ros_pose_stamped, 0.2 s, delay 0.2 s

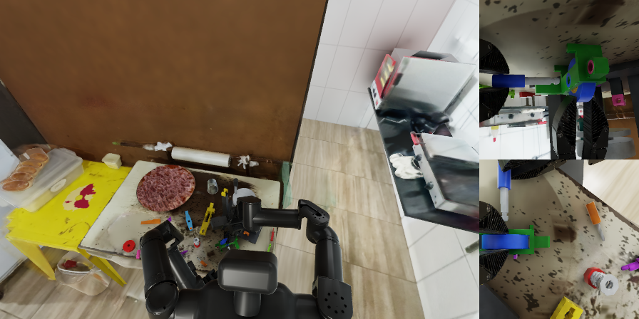R 377 88 67, -14 26 -96, 90 43 -1, 18. L 273 55 37, 70 -67 -25, 11 -23 97, 16. Camera -121 26 1207, 68 1 -73, 4 -100 2
right_pose: {position: {x: 0.3766, y: 0.0876, z: 0.0667}, orientation: {x: -0.529, y: -0.836, z: -0.075, w: 0.128}}
right_gripper: {position: 0.0181}
left_pose: {position: {x: 0.2725, y: 0.0549, z: 0.0371}, orientation: {x: 0.740, y: 0.275, z: 0.264, w: 0.555}}
left_gripper: {position: 0.0159}

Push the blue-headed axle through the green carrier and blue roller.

right_pose: {position: {x: 0.3765, y: 0.0874, z: 0.0666}, orientation: {x: -0.529, y: -0.836, z: -0.075, w: 0.128}}
right_gripper: {position: 0.0000}
left_pose: {position: {x: 0.2780, y: 0.0585, z: 0.0369}, orientation: {x: 0.738, y: 0.273, z: 0.262, w: 0.559}}
left_gripper: {position: 0.0000}
